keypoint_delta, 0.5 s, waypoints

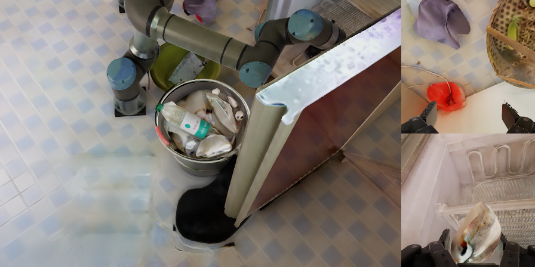R 477 868 736, 69 65 30, -44 5 90, 63. L 17 896 1521, 50 87 2, -8 2 100, 87. Camera 1339, 0 90 44, 100 0 0

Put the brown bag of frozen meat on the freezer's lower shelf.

R539503531491488548528478476
